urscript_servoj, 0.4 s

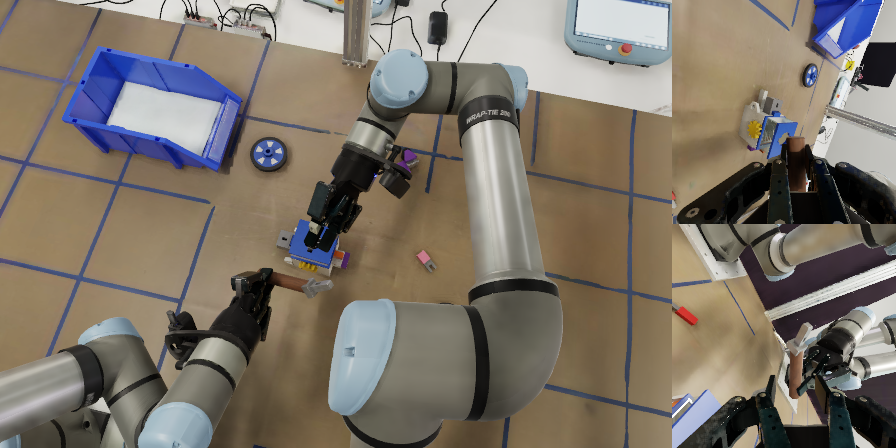R joints 100 -45 55 -28 -66 117, 443 -50 253, -93 26 -27, -16 39 91, 49. L joints -133 -94 -138 7 119 -133, 369 26 219, 78 -7 -62, 61 26 75, 22. Camera 256 -122 972, 30 7 -95, 22 -98 0
servoj([1.7377, -0.7858, 0.9557, -0.4912, -1.1521, 2.0405]) # right
rq_move(111) # right
servoj([-2.3238, -1.6336, -2.4086, 0.1180, 2.0844, -2.3238]) # left
rq_move(191) # left

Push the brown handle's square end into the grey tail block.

servoj([1.7370, -0.7629, 0.9295, -0.4419, -1.1427, 2.0367]) # right
rq_move(110) # right
rq_move(255) # left
